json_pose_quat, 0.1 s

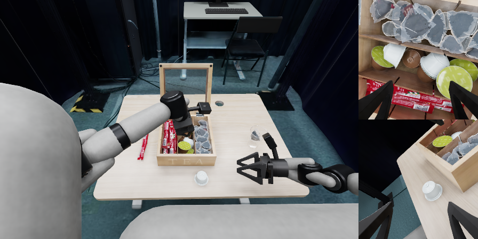R 363 -144 117, 19 95 -25, 76 -31 -57, 66. L 531 36 123, 18 -22 -96, -97 -19 -14, 66. Base. Camera 64 62 653, 70 0 -72, -1 -100 0
{"right": {"position": [0.363, -0.144, 0.117], "rotation": [0.515, -0.739, -0.285, -0.329], "gripper": 0.066}, "left": {"position": [0.531, 0.036, 0.123], "rotation": [0.027, 0.757, -0.637, 0.139], "gripper": 0.066}, "base": [0.000, 0.000, 0.000]}

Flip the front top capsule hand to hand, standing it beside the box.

{"right": {"position": [0.363, -0.143, 0.117], "rotation": [0.514, -0.739, -0.286, -0.329], "gripper": 0.067}, "left": {"position": [0.514, 0.042, 0.125], "rotation": [0.038, 0.794, -0.588, 0.150], "gripper": 0.067}}
